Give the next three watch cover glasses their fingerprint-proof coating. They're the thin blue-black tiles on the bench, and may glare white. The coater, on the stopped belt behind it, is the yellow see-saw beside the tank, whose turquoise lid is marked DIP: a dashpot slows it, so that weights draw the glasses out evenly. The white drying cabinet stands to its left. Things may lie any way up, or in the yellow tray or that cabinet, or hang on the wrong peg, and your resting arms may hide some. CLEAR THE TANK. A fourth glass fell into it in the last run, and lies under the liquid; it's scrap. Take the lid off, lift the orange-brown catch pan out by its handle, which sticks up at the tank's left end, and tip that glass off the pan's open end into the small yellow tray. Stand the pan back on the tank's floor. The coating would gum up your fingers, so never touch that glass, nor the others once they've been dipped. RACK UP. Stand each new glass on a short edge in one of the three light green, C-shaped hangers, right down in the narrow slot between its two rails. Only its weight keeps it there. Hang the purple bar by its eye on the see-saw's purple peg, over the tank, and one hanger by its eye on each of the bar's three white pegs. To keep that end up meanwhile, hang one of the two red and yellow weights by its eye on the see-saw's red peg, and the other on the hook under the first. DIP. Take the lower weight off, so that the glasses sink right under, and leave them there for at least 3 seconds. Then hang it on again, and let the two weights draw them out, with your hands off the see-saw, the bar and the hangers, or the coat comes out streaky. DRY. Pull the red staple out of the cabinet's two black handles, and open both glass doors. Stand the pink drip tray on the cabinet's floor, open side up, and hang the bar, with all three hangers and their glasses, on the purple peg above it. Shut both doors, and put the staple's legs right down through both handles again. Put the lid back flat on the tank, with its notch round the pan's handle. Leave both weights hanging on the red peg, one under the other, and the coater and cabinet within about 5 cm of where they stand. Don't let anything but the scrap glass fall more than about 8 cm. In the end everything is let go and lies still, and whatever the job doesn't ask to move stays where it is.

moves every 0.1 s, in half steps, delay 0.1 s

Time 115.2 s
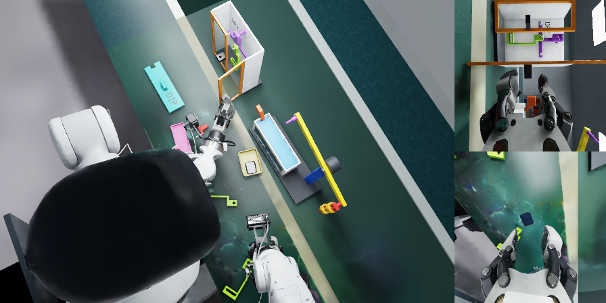C576 R528778245496596526599501513050e543654184 L498777360535496594500400496038e406744297

L447498482501540503500
L448488513502536501500
L450478541500532500500
L458474549502524501500
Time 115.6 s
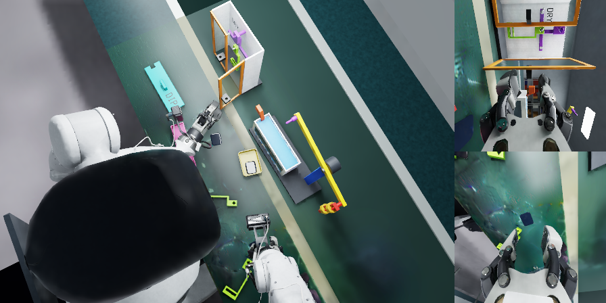C576 R528778245496596526599501513050e543654184 L487776360559497581499400497038e385735306

L469480554504522502500e453456555
L478486563502524501500
L477486575502524501500
L485490548504516502500
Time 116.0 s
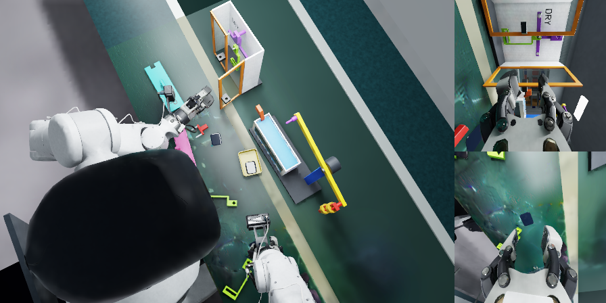C576 R528778245496596526599501513050e543654184 L481773372572497569498400497038e375726318

L496500547504512502500
L507510558500516500500
L508508574504516500500
L508504554504512500500
